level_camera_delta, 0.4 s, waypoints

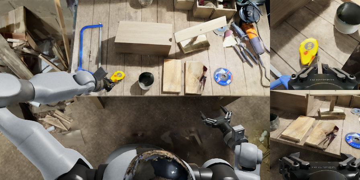R 379 1053 240, -22 58 78, 96 -2 28, 102. L -111 1124 393, 36 88 30, 63 0 -77, 11. Camera 1169, 0 95 30, 100 0 0

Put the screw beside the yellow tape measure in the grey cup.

L516536513500500500499
